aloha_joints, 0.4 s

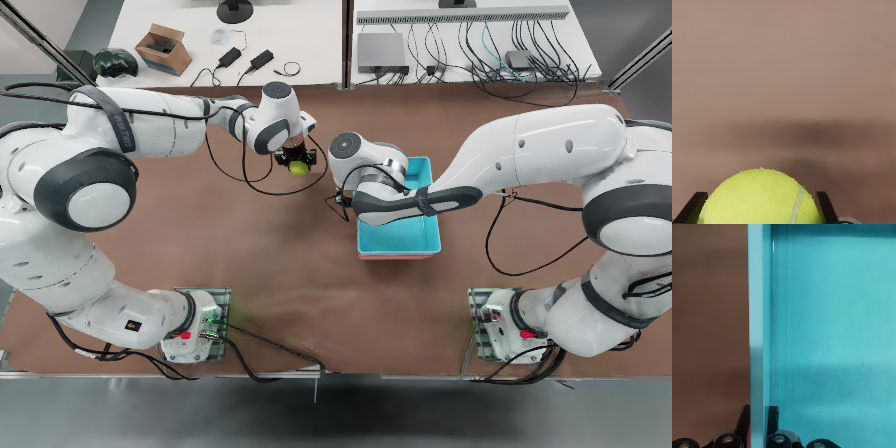R joints 30 26 30 -109 -22 124 73, 329 -31 126, 1 -13 -99, -1 -99 13, 8. L joints -17 25 -18 -113 8 136 -40, 500 174 100, 0 0 -100, 0 -100 0, 66. Camera -16 29 939, 33 2 -94, -1 -100 -2
[-0.295, 0.430, -0.319, -1.979, 0.138, 2.377, -0.703, 0.78, 0.527, 0.446, 0.526, -1.901, -0.383, 2.164, 1.272, 0.10]

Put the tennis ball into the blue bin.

[-0.295, 0.430, -0.319, -1.979, 0.138, 2.377, -0.703, 0.30, 0.546, 0.525, 0.500, -1.878, -0.420, 2.219, 1.291, 0.00]
